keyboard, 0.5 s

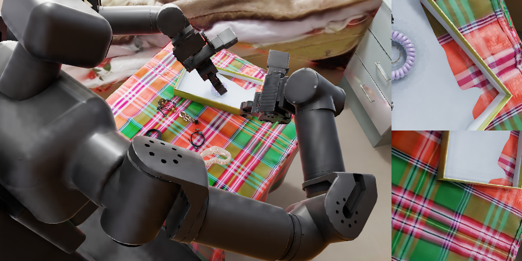R 194 848 548, 8 93 37, 97 0 -22, 63. L 77 941 742, 38 91 18, 43 -1 -90, 42. Camera 990, 0 86 51, 100 0 0

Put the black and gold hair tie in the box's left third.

R> x1 L> a27 r9 s43 e18 x8
